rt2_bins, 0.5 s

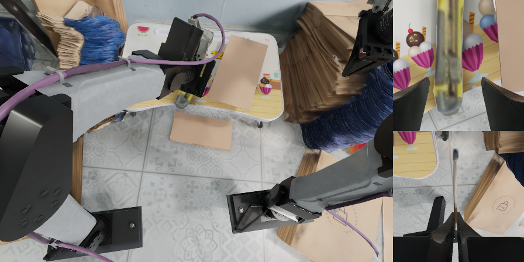R 288 -407 211, 20 -6 -98, -25 -97 0, 3. L 377 -50 66, 53 -39 -75, -55 -83 4, 67. Camera 54 0 571, 31 -9 -95, -12 -99 5

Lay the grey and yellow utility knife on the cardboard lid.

0 128 128 128 128 128 128 255 128 128 127 130 129 127 57
